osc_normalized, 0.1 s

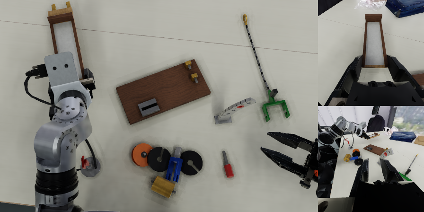R 228 -193 108, 37 91 -19, 92 -38 -1, 25. L 343 190 45, 76 31 -57, 37 -93 -2, 52. Camera 59 -22 681, 35 4 -94, 12 -99 0

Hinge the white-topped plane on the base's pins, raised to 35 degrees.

[0.000, 0.000, 0.000, 0.000, 0.000, 0.000, 0.35, -0.003, 0.002, -0.011, 0.000, 0.000, 0.000, -0.06]
